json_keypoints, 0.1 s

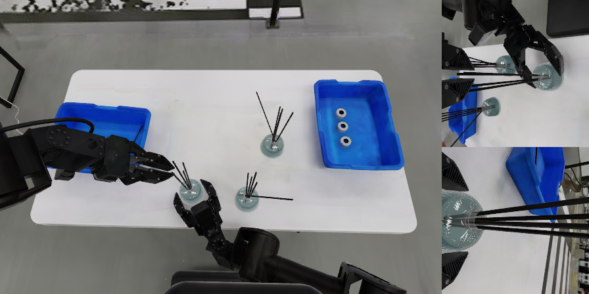R 364 131 22, 78 46 -41, 51 -86 0, 80. L 340 148 264, 7 -64 -76, 100 9 2, 11. Camera 151 -1 856, 39 4 -92, 3 -100 -3
{"right": {"points": [270.3, 75.5, 71.8, 338.9, 174.3, 22.5, 389.8, 88.2, 22.3]}, "left": {"points": [331.1, 224.8, 356.0, 355.2, 149.3, 264.6, 324.2, 146.5, 264.0]}}

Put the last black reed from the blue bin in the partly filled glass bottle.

{"right": {"points": [270.2, 75.5, 71.7, 344.1, 165.5, 22.5, 384.6, 97.0, 22.3]}, "left": {"points": [326.6, 229.9, 377.7, 359.2, 170.2, 277.6, 328.1, 167.8, 273.9]}}
